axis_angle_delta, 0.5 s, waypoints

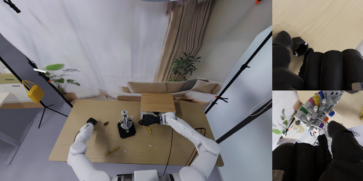R 450 -24 311, 2 55 -83, -12 -83 -55, 16, tips 5 -132 204, 13 -150 195, -20 -127 106, -7 -125 94, 13 -116 90. L 585 491 23, 1 25 -97, 100 -5 -1, 44, tips -26 127 209, -6 179 206, -19 130 105, -5 128 94, 12 123 87. Camera -52 61 1270, 67 -4 -74, -5 -100 1

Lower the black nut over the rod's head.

right position: 0.0 0.0 0.0; gripper: 1.9; thumb: 0.1 0.0 0.0; index: 0.0 0.1 -0.1
left position: 0.0 -0.4 -0.8; rotation: 0.33 -0.06 0.94 0.7; gripper: 2.7; thumb: 0.7 0.7 -0.2; index: 0.6 -1.1 -0.4
